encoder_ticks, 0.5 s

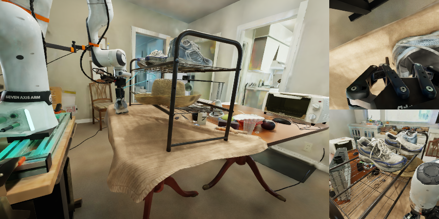R joints 10 16 27 -139 -28 140 85, 357 257 83, -4 -22 -97, 42 88 -22, 42. Camera 206 -653 262, 46 86 -23, 89 -46 6
2167,2229,2357,469,1730,3644,3019,42

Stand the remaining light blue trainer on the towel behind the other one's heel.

2158,2172,2385,478,1796,3592,2973,42
